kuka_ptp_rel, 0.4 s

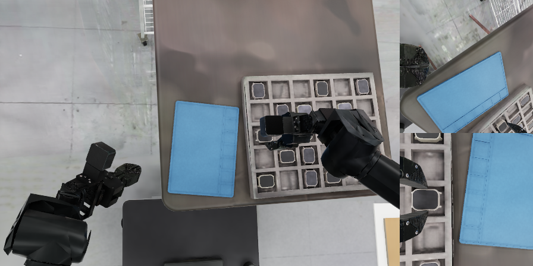R joints -35 -36 67 -86 15 38 55, 386 -152 -106, -1 21 -98, 100 4 0, 39. L joints 19 34 -4 -107 18 49 -35, 294 228 -84, 28 -52 -81, -56 -77 30, 0. Camera 281 190 843, 12 -15 -98, -2 -99 14

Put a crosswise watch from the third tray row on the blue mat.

R: PTP_REL {A1 -0.11, A2 4.90, A3 2.17, A4 -5.12, A5 2.39, A6 9.78, A7 1.29}
R: GRIP(28.1)
